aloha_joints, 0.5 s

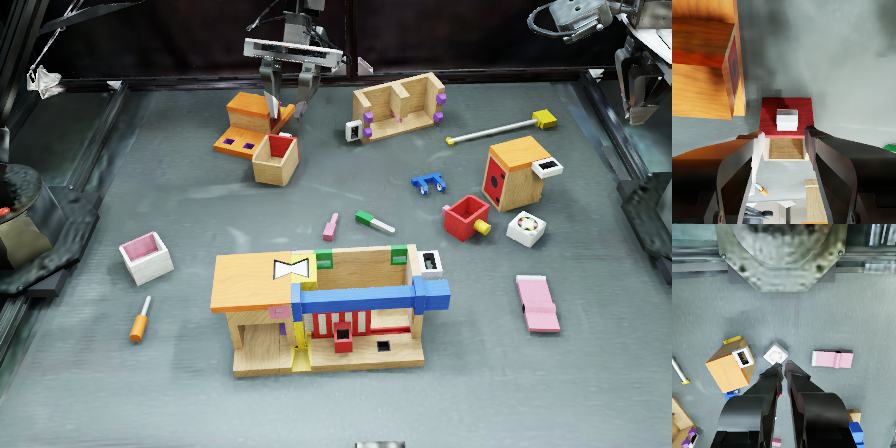R joints 0 -40 38 0 90 1, -3 -312 210, 0 1 -100, -100 1 0, 0. L joints 41 40 -21 -16 97 -33, 230 109 67, -48 14 -87, -27 -96 -1, 28. Camera -562 8 586, 72 3 -70, 1 -100 -3
[0.724, 0.694, -0.373, -0.278, 1.687, -0.574, 0.46, -0.007, -0.692, 0.661, 0.008, 1.567, 0.014, 0.00]

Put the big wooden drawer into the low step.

[0.704, 0.686, -0.305, -0.277, 1.630, -0.557, 0.44, -0.007, -0.692, 0.661, 0.008, 1.567, 0.014, 0.00]
